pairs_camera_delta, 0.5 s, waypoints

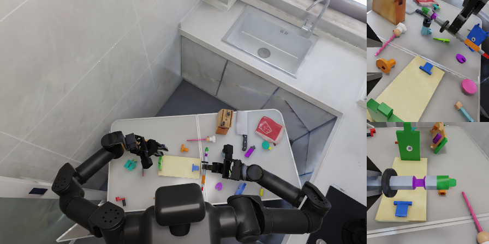R 127 256 1183, -65 10 75, 75 27 61, 18. L -111 165 1173, 68 28 68, -66 65 39, 35. Camera 1373, 0 -35 -93

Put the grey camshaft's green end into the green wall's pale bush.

R: position x=-92 y=+0 z=-25 rotation rx=+3.4 ry=-11.4 rz=-12.5 grip=-14 | L: position x=+5 y=+13 z=-47 rotation rx=+13.7 ry=+0.3 rz=+10.5 grip=-1
